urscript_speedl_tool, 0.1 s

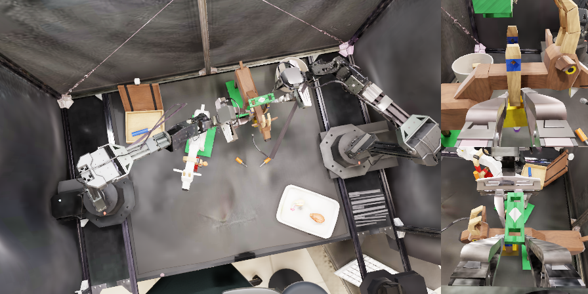R 176 1048 326, -72 67 -21, -30 -1 96, 24. L 110 1152 295, 90 34 28, 29 2 -96, 13. Camera 1346, 1 99 15, 100 -1 0

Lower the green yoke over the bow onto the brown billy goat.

speedl(in_tool([-0.016, -0.019, 0.019, 0.02, -0.01, -0.02]), a=5) # right
rq_move(206) # right
speedl(in_tool([0.000, 0.000, 0.000, 0.00, 0.00, 0.00]), a=5) # left
rq_move(255) # left
